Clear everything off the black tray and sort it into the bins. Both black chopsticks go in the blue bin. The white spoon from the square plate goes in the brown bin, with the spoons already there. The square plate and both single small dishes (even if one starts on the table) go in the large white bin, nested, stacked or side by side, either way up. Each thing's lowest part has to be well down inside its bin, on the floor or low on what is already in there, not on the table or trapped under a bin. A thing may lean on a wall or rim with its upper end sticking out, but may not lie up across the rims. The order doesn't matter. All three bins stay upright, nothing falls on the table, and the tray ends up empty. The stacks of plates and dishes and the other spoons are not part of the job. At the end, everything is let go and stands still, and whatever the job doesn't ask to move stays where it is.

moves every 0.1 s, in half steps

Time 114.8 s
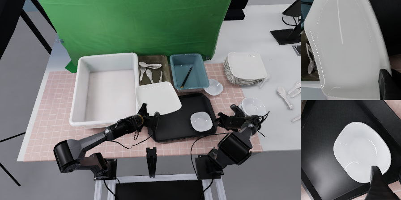C561 R592745342463586535571551450029 L493721344528579555478561424003

R491504482498496508500 L502438523515496485499
R490502488498498508500 L504440519515496487499
R491500492499498506500 L509442516515498487499
R491500494499496506500 L511442516515500487499
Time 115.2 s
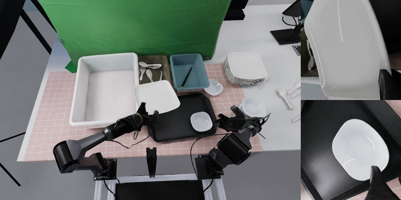C561 R593745341462586535570551450029 L491721344526579556480561423003

R491500496499496506500 L511444514515502487499
R491500496499496506500 L511444514515502487499
R491500496499496506500 L513444515515502487499
R493500497 L512452512512502488499
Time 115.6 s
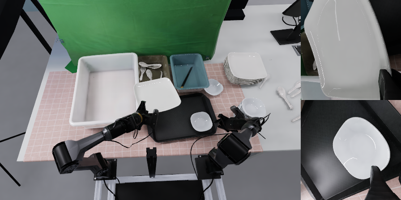C561 R592745340461585535570552451029 L492716346529576558482564425003

R494500497 L509470508510502492499
L506486503505502495499
L504496501
hold
